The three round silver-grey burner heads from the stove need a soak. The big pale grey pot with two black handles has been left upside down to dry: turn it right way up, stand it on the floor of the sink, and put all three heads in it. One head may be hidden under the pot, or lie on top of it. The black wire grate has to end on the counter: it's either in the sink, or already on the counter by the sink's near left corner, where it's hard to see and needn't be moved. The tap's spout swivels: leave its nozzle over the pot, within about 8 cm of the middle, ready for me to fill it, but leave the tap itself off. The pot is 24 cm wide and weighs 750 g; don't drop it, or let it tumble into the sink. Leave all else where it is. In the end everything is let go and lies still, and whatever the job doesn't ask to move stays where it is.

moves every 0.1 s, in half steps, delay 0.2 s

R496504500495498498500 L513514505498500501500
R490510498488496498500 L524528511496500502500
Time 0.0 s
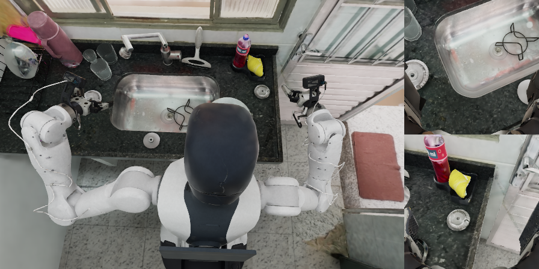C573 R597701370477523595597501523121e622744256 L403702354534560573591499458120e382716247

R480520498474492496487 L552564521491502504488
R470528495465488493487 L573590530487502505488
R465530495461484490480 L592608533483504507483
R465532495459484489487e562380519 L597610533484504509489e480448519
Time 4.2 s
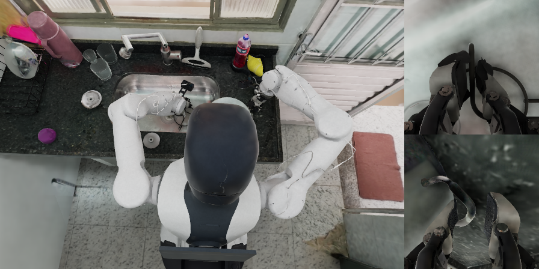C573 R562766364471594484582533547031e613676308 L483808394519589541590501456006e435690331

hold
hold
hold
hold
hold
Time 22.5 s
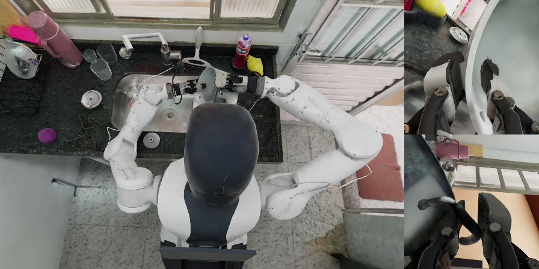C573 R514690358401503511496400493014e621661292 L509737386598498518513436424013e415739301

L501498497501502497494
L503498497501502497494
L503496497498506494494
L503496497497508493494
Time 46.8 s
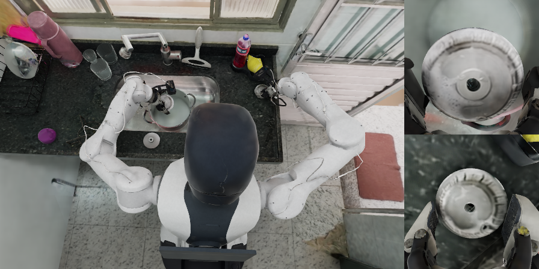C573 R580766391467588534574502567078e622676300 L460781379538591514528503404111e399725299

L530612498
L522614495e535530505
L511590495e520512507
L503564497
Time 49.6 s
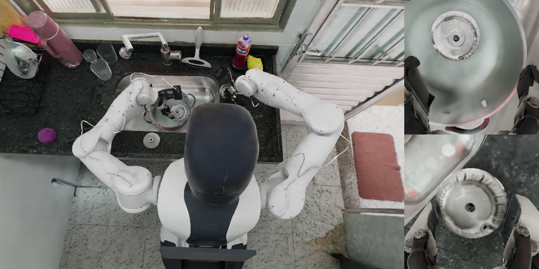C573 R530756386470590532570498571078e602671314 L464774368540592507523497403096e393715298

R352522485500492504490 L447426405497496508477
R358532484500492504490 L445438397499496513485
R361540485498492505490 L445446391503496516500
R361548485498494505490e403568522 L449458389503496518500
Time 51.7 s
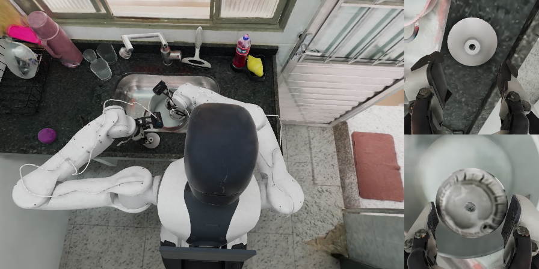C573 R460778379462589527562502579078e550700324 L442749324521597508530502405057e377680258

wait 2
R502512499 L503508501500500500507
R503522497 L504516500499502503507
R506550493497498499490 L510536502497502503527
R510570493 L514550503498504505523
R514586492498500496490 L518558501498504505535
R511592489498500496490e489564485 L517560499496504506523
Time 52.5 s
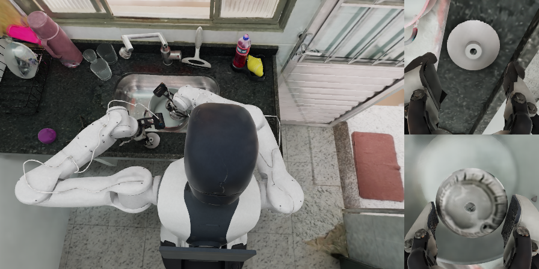C573 R460783378462589526561503579078e550703323 L443754324518598508528503404076e376683262

R507576491e488560483 L514558498495502504514
R504558490496502500490 L511554500497500503500
R499532494 L506538499497498503500
R499518498 L506524498
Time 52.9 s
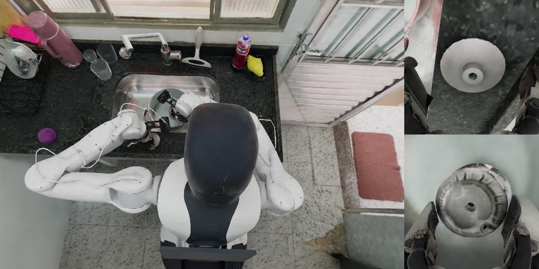C573 R462799377464590526561502579078e548712321 L445765325514599506526503403105e376690269

R500508500 L501510502501500502460
R500504500 L501504502500500500460
L501502502500498500460
L500502500500498500460
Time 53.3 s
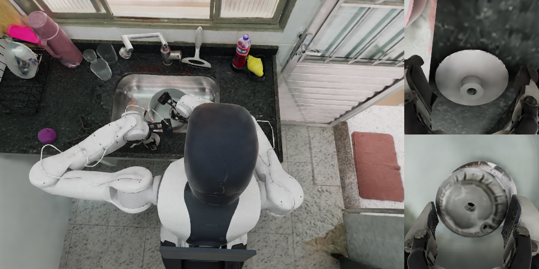C573 R462802376464590525561503579078e547715320 L446769325513599506526502403089e377692271

L500502500500500500460
L500502500498500501460
hold
hold
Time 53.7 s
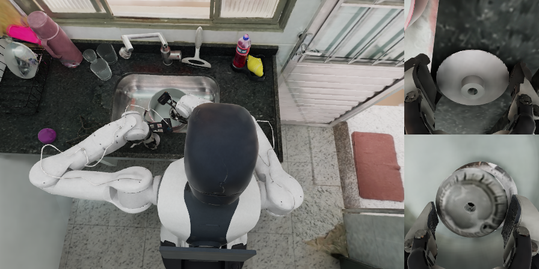C573 R462802376464590525561503579078e547715320 L446769325513599506526502404083e377693271

hold
hold
R500500500500500500516
R500500500500500500516
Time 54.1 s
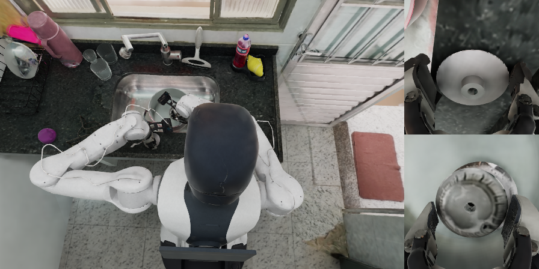C573 R462802376464590525561502579078e547715320 L446769325512599505526502404083e377693272

R501484502500500500513
R499468503
R496428506
R495398509
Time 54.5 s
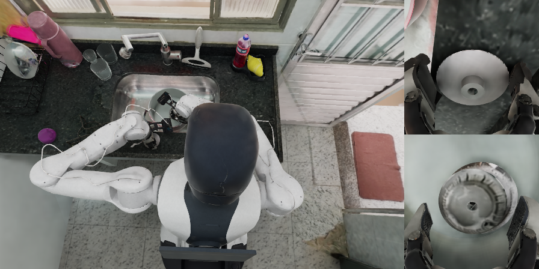C573 R462800376464590525561502579092e548713321 L446769325512599505526502404083e377693272

R511382506504500505500e558452523 L500494500
R531384502506500508500e584458525 L500488500
R564400488508500514500 L499472509502500499490
R585410481513500516500 L501458517504502498490
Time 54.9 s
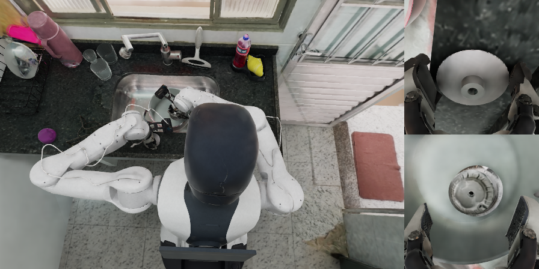C573 R463782377463589527561502579092e556705324 L446769324513599504527501404083e377693272

R603420476513500516500 L504464561509506492490
R605420475514498518500 L506478600514510487490
R607420476515500520500e651496457 L508500625512508488490
R609422475512500519500e646506440 L509516633509508490490
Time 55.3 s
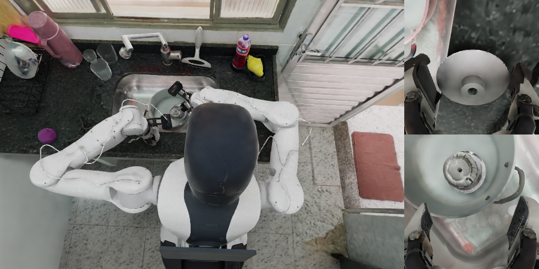C573 R480764373453582534561502579092e583699325 L447763331516598506523503403083e378694274

R602426474512500519500 L511538632500506496490
R596430475512500517500 L511552628
R570450481509500511500 L514562620494500502490
R546466491506502508500 L510564611493500503490
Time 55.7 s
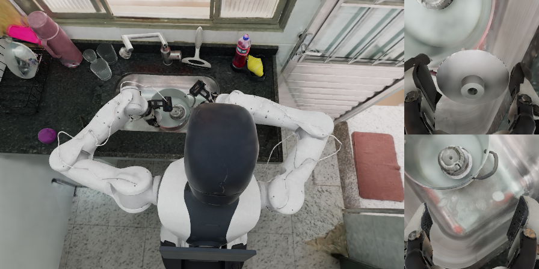C573 R500749369443572541560503580092e609698314 L449768356521597509517505402083e384706289

R519484494 L505578578493500505490
R508492499 L500590546496498506490e543518540
L495602515497498508490e529518522
L491606504498500510490
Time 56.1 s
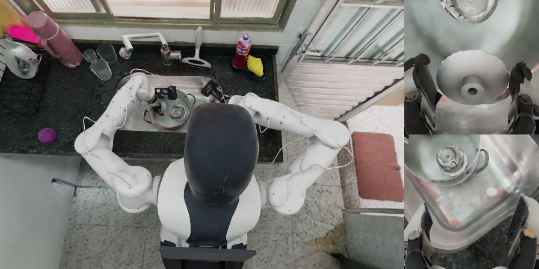C573 R508743367440567544561503579092e619697306 L450783375518598505516502401083e397716304

L495602498497500508490
L497598493497500508490
L498570496
L501550497
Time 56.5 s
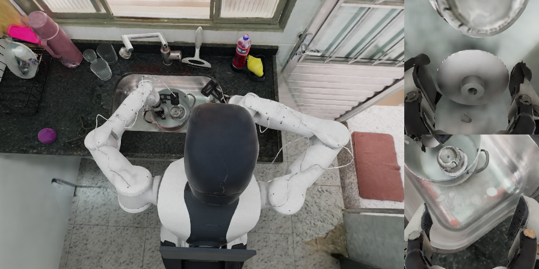C573 R508743367440567544561503579092e619697306 L449804376512599504516503401083e403722307

L500528500
L499516498e502490510
L500506500e499486509
L495498504
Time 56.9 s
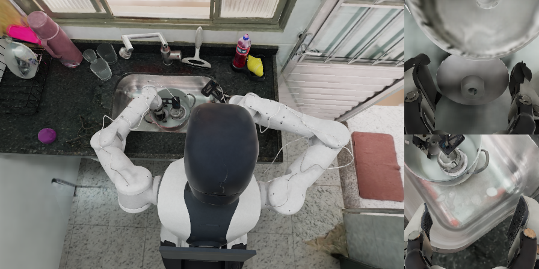C573 R509743367440567544561503579092e619697306 L449813376511599504516502401083e406725307

L496498506
L498498505
hold
hold
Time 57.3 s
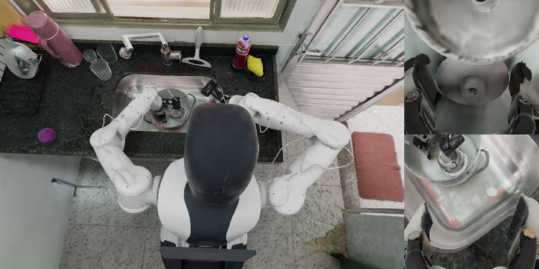C573 R509743367440567544561503579092e619697306 L449813376511599504516502401083e406724308

hold
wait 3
L500500500500498500514
L500500500500498500512
L499480498500500500510
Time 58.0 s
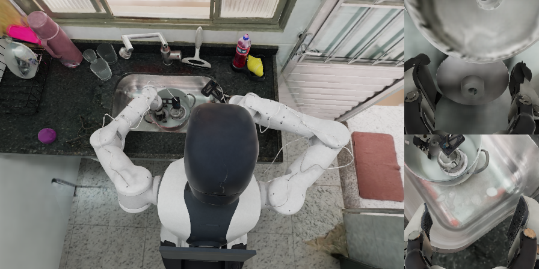C573 R509743367440567544561503579092e619697306 L449813376511599504516502401083e406723308

L500462500499500498500
L500418504502500495500e469458498
L502384504503498492500e458444494
L492362508507496491500
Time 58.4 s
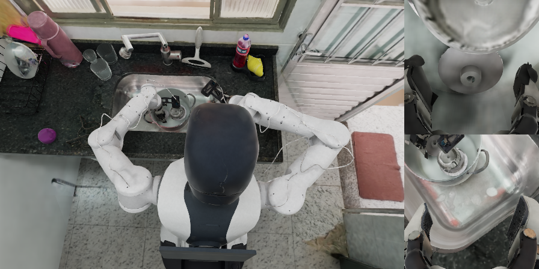C573 R509743367440567544561503579092e619697306 L449808375512599503517501401093e403721307

L490360507509494490500
L467362514515484485500
L451368519521478482500
L432374518524470481500
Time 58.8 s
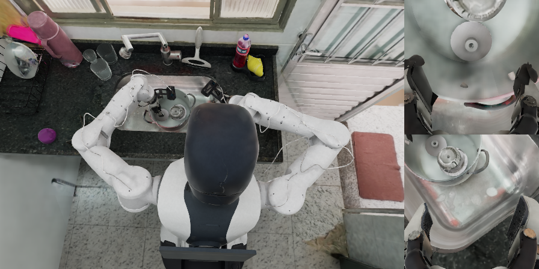C573 R509743367440567544561503579092e619697306 L448782376520598507521503402093e394710303

L432374518527468477500
L425376517527466477500
L425376517528466479500
L427380522527466477500
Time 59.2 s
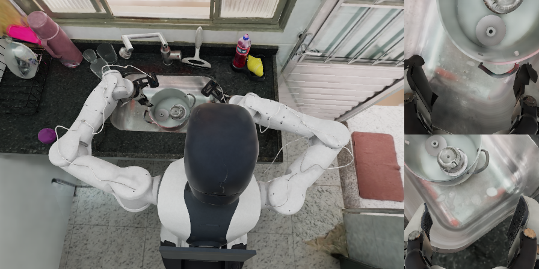C573 R509743367440567544561503579092e619697306 L435756380531591529542514411093e383700289

L429382526526468474500
L433390546523468468500
L433394563523466462500
L440408580519468457500
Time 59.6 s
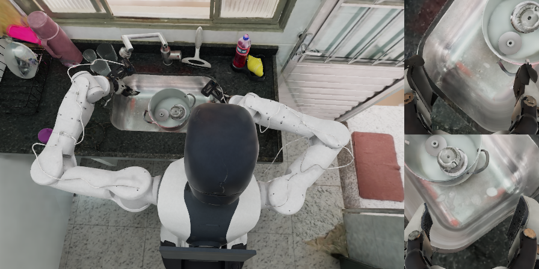C573 R509743367440567544561503579092e619697306 L421732386537577552565519426093e378692276

L444416587518470455500
L462440568514478466500e510528533
L473460544508486479500e508526525
L489486520502494488500
